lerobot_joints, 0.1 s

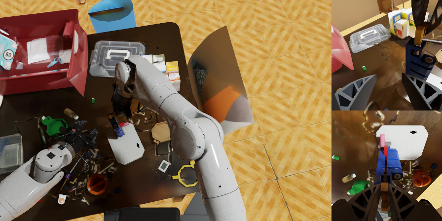R joints 14 -106 -50 -38 -100 -4 -70, 454 177 231, -20 37 -91, -89 -45 1, 10. L joints 8 9 19 -131 -70 16 11, 410 276 201, 75 -27 -60, -44 -89 -15, 51. Camera 69 -40 1194, 38 2 -92, 1 -100 -1
{"right_j1.pos": 13.8, "right_j2.pos": -106.3, "right_j3.pos": -49.6, "right_j4.pos": -37.8, "right_j5.pos": -100.2, "right_j6.pos": -3.9, "right_j7.pos": -70.0, "right_grip.pos": 11, "left_j1.pos": 8.4, "left_j2.pos": 9.4, "left_j3.pos": 19.3, "left_j4.pos": -130.5, "left_j5.pos": -69.7, "left_j6.pos": 16.4, "left_j7.pos": 10.8, "left_grip.pos": 56}

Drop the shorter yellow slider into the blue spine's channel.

{"right_j1.pos": 13.1, "right_j2.pos": -106.4, "right_j3.pos": -49.8, "right_j4.pos": -37.5, "right_j5.pos": -100.5, "right_j6.pos": -3.9, "right_j7.pos": -69.9, "right_grip.pos": 6, "left_j1.pos": 8.4, "left_j2.pos": 9.4, "left_j3.pos": 19.3, "left_j4.pos": -130.5, "left_j5.pos": -69.7, "left_j6.pos": 16.4, "left_j7.pos": 10.8, "left_grip.pos": 57}
